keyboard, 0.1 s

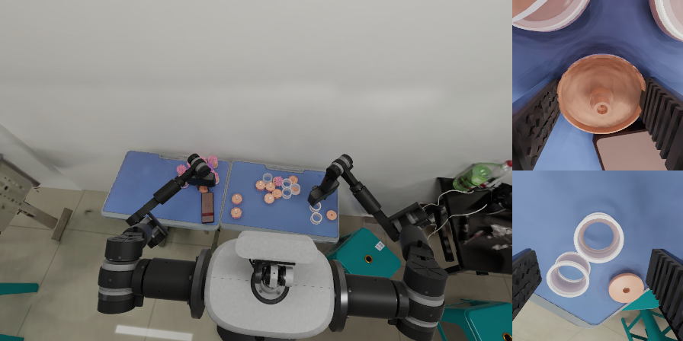R 323 1205 527, 1 100 0, 83 0 55, 69. L -260 1286 634, 0 100 0, 99 0 -12, 49. Camera 1301, 1 87 50, 100 -1 0

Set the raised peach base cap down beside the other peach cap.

R> a14 r12 w2 q2 j4 L> d8 r18 s4 l2 x6
